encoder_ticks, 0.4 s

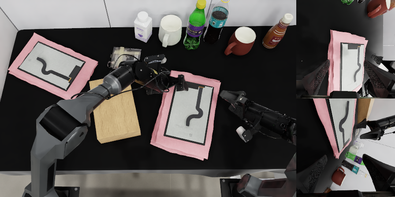R joints -37 89 -25 -96 -62 -71, 286 -278 91, 63 62 -47, 15 50 85, 100. L joints -40 122 -96 -35 43 -8, 355 -96 70, 9 -60 -79, -20 -79 58, 99. Camera -11 -3 857, 39 0 -92, -4 -100 -1
1627,3056,1761,957,1342,1242,100,1589,3439,960,1655,2537,1958,99

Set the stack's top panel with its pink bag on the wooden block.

1649,3079,1777,997,1356,1199,100,1578,3448,956,1657,2537,1957,100
